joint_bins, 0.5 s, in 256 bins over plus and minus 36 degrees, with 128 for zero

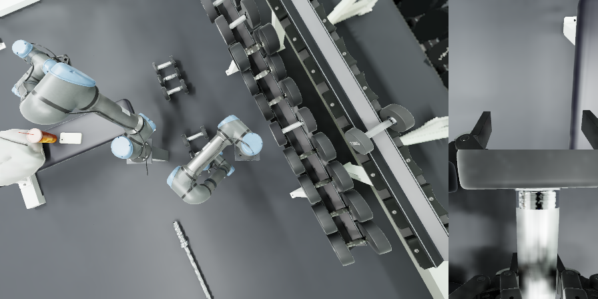R joints 44 -183 -126 39 90 201, -102 -51 76, -1 1 -100, -93 -37 0, 33. L joints -37 -105 -106 -59 90 120, 436 703 604, 0 0 -100, -93 -37 0, 87. Camera -127 -185 1708, 10 -1 -99, -3 -100 1

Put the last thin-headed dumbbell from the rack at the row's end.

128 120 137 127 128 128 0 128 128 128 128 128 128 255
